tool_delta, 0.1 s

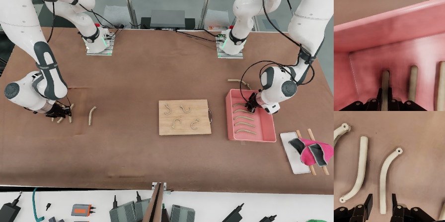R -639 891 268, 0 100 0, 95 1 30, 35. L 548 911 348, 4 99 13, -26 14 -95, 12. Camera 932, 0 95 32, 100 0 0

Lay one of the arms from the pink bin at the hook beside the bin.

L500497493500499500488
